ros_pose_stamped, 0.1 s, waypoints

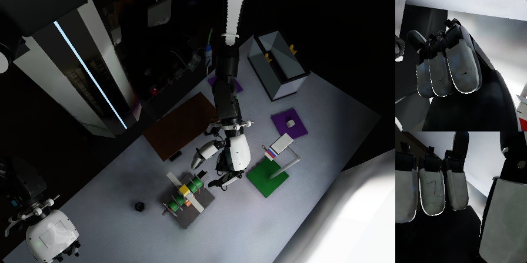R 326 -344 129, 0 10 -99, -100 4 1, 46, tips 39 103 69, 40 33 75, 23 74 8, 39 72 -5, 53 72 -17. L 447 54 166, 3 -99 -10, 94 6 -32, 52, tips 28 -111 74, 30 -33 77, 19 -74 9, 32 -73 -5, 47 -73 -20. Camera 541 -50 857, -27 23 -93, 65 76 0
right_pose: {position: {x: 0.3258, y: -0.3440, z: 0.1287}, orientation: {x: -0.691, y: 0.721, z: 0.037, w: 0.034}}
right_gripper: {position: 0.0463}
right_thumb: {thumb_x: 0.0388, thumb_y: 0.1029, thumb_z: 0.0688}
right_index: {index_x: 0.0397, index_y: 0.0325, index_z: 0.0750}
right_middle: {middle_x: 0.0234, middle_y: 0.0738, middle_z: 0.0082}
right_ring: {ring_x: 0.0386, ring_y: 0.0718, ring_z: -0.0049}
right_little: {little_x: 0.0528, little_y: 0.0724, little_z: -0.0167}
left_pose: {position: {x: 0.4475, y: 0.0544, z: 0.1663}, orientation: {x: 0.420, y: 0.609, z: -0.540, w: 0.401}}
left_gripper: {position: 0.0523}
left_thumb: {thumb_x: 0.0284, thumb_y: -0.1107, thumb_z: 0.0738}
left_index: {index_x: 0.0300, index_y: -0.0331, index_z: 0.0773}
left_middle: {middle_x: 0.0195, middle_y: -0.0738, middle_z: 0.0088}
left_ring: {ring_x: 0.0320, ring_y: -0.0728, ring_z: -0.0048}
left_little: {little_x: 0.0473, little_y: -0.0727, little_z: -0.0199}

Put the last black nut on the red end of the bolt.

right_pose: {position: {x: 0.3257, y: -0.3434, z: 0.1283}, orientation: {x: -0.691, y: 0.721, z: 0.036, w: 0.034}}
right_gripper: {position: 0.0503}
right_thumb: {thumb_x: 0.0388, thumb_y: 0.1027, thumb_z: 0.0688}
right_index: {index_x: 0.0397, index_y: 0.0333, index_z: 0.0749}
left_pose: {position: {x: 0.4509, y: 0.0561, z: 0.1714}, orientation: {x: 0.412, y: 0.609, z: -0.547, w: 0.401}}
left_gripper: {position: 0.0578}
left_thumb: {thumb_x: 0.0287, thumb_y: -0.1092, thumb_z: 0.0736}
left_index: {index_x: 0.0301, index_y: -0.0346, index_z: 0.0770}
